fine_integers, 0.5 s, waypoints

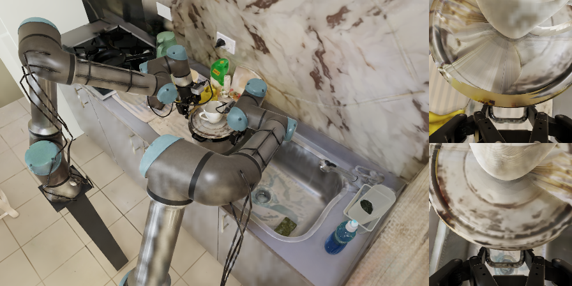R 627 -25 343, -2 17 -99, 99 12 0, 65. L 597 230 343, 2 -17 -99, -99 -13 0, 65. Camera -42 -522 1297, 47 44 -77, 69 -72 0
62689,-2544,34333,-19926,-22564,-1660,6484,59708,22974,34294,22697,-19984,1981,6496

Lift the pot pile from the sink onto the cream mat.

62455,8229,33931,-19142,-23184,-1599,2522,57504,33170,33935,23361,-19217,1989,2483
